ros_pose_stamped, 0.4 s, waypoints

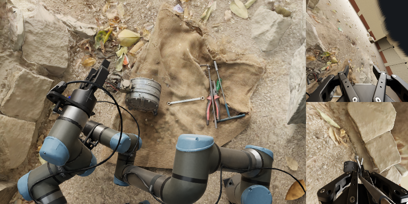R 510 374 109, 51 71 -48, 58 12 80, 11. L 601 137 538, 77 -51 -39, 0 -61 79, 80. Camera 352 33 1439, 11 -3 -99, -25 -97 0
right_pose: {position: {x: 0.5096, y: 0.3740, z: 0.1091}, orientation: {x: 0.428, y: 0.745, z: 0.509, w: 0.053}}
right_gripper: {position: 0.0112}
left_pose: {position: {x: 0.6010, y: 0.1371, z: 0.5377}, orientation: {x: 0.814, y: 0.184, z: 0.380, w: 0.399}}
left_gripper: {position: 0.0798}

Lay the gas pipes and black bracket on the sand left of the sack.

right_pose: {position: {x: 0.5197, y: 0.3680, z: 0.0946}, orientation: {x: 0.428, y: 0.745, z: 0.508, w: 0.053}}
right_gripper: {position: 0.0000}
left_pose: {position: {x: 0.6008, y: 0.1372, z: 0.5377}, orientation: {x: 0.814, y: 0.185, z: 0.379, w: 0.399}}
left_gripper: {position: 0.0799}
